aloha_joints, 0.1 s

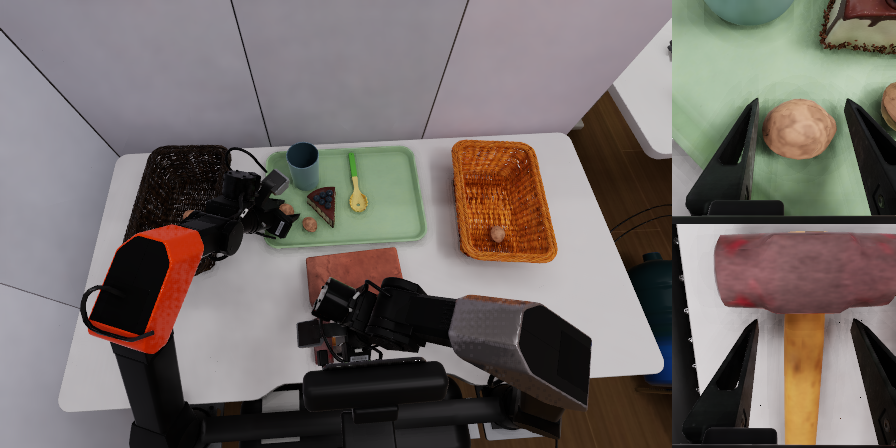R joints 64 115 -77 37 7 -29, 144 12 31, 1 35 -94, 100 4 2, 53. L joints -17 121 -70 -7 -19 18, 440 120 19, 50 -53 -68, -72 -69 1, 50. Camera 50 29 766, 42 -3 -91, -7 -100 0
[-0.305, 2.112, -1.217, -0.120, -0.332, 0.313, 0.54, 1.118, 2.010, -1.341, 0.645, 0.127, -0.503, 0.57]

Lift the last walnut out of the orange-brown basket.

[-0.302, 2.106, -1.216, -0.139, -0.334, 0.307, 0.54, 1.115, 2.022, -1.318, 0.652, 0.126, -0.504, 0.58]
